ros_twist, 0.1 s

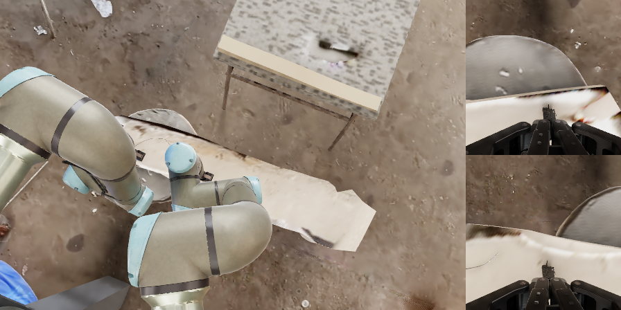R 481 130 402, -1 -4 -100, -2 100 -4, 0. L 469 341 396, -1 -1 -100, 6 100 -1, 1. Camera 362 -41 1922, 14 6 -99, 37 -93 0

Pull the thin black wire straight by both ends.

right_twist: {linear: {x: 0.004, y: -0.001, z: 0.003}, angular: {x: 0.00, y: -0.02, z: -0.01}}
right_gripper: {position: 0.000}
left_twist: {linear: {x: 0.000, y: 0.000, z: 0.000}, angular: {x: 0.00, y: 0.00, z: 0.00}}
left_gripper: {position: 0.000}
